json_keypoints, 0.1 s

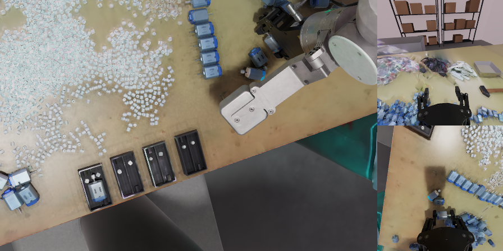R 309 -242 44, 3 -8 -100, 90 43 -1, 35. L 570 232 254, 96 -13 -26, -14 -99 -1, 70. Camera 346 94 694, -16 -26 -95, -27 -91 30
{"right": {"points": [306.0, -231.8, 163.1, 284.3, -253.4, 43.8, 334.4, -229.7, 43.3]}, "left": {"points": [454.7, 247.3, 284.7, 563.3, 187.1, 253.0, 575.7, 276.2, 254.1]}}

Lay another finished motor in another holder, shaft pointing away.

{"right": {"points": [306.2, -231.8, 170.1, 287.9, -251.3, 50.5, 332.7, -230.2, 50.5]}}
